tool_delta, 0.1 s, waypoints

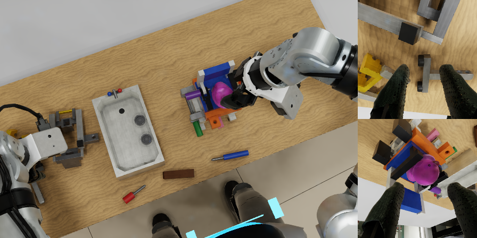R 96 750 256, -35 93 9, -45 -9 -89, 50. L -288 883 139, -2 100 3, 43 4 -90, 33. Camera 951, 0 97 26, 100 0 0

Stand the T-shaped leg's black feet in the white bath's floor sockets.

R500500500500499500499 L501499511499499500501
